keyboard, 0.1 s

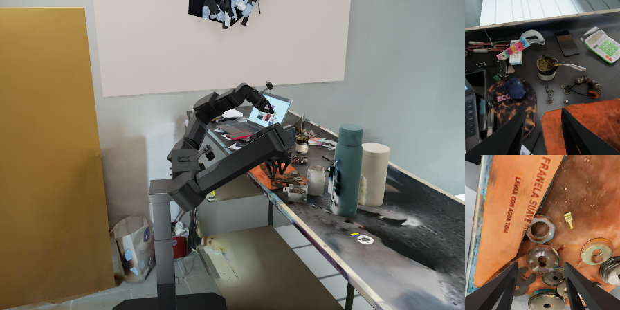R 192 725 1746, -1 100 1, 75 0 66, 52. L 189 532 2094, 76 64 11, 13 0 -99, 40. Base. Camera 756, 0 34 94, 100 0 0

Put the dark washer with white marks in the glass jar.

R> z2 L> x1
